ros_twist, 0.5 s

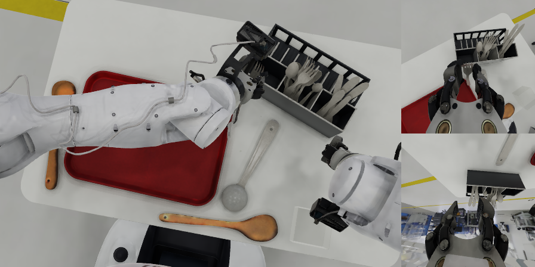R 375 -279 231, 36 -13 -92, 27 96 -3, 44. L 515 -71 219, 64 -40 -66, -47 -88 8, 20. Camera 227 -11 998, 16 4 -99, 22 -98 0

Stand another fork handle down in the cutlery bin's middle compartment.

right_twist: {linear: {x: 0.000, y: 0.000, z: 0.000}, angular: {x: 0.00, y: 0.00, z: 0.00}}
right_gripper: {position: 0.045}
left_twist: {linear: {x: 0.037, y: -0.129, z: 0.055}, angular: {x: -0.14, y: -0.35, z: -0.11}}
left_gripper: {position: 0.000}
